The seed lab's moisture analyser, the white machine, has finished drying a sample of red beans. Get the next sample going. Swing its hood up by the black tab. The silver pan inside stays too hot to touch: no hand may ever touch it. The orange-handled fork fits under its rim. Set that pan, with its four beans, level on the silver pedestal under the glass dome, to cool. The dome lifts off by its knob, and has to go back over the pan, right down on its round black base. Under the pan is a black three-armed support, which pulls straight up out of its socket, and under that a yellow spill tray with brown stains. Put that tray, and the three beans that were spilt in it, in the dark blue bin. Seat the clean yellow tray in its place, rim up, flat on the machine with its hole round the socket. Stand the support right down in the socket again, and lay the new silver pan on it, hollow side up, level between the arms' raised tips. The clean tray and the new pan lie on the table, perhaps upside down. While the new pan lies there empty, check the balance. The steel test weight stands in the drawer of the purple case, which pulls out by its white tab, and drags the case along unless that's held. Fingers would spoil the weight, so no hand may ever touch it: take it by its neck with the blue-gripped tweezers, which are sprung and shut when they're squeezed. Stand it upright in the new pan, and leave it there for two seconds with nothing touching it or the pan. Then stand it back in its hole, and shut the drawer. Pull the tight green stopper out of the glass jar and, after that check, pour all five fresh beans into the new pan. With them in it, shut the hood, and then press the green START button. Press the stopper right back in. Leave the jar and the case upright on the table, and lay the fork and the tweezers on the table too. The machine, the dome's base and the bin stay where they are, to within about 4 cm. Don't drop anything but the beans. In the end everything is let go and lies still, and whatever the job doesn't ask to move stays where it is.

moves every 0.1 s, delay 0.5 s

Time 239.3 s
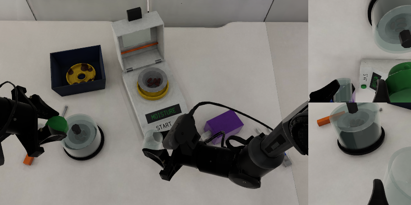C560 R491659309418547532545521587042 L447638311546587520460500592045

R500517493506488498490 L530517485498514499490
R500517496506489499490 L531518485498514500490
R500515498505490499490 L529517486499513500490
R500513498505492499490 L525515488499511500490
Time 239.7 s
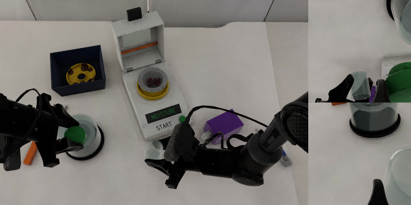C560 R492665305416550522532513594042 L457643307548587512477499597045

R500511498504493500490 L522512490499509500490
R500510498504494500490 L519511492499508500490
R500508499503495500490 L517509494500507500490
R500506499503495500490 L514507496500505500490
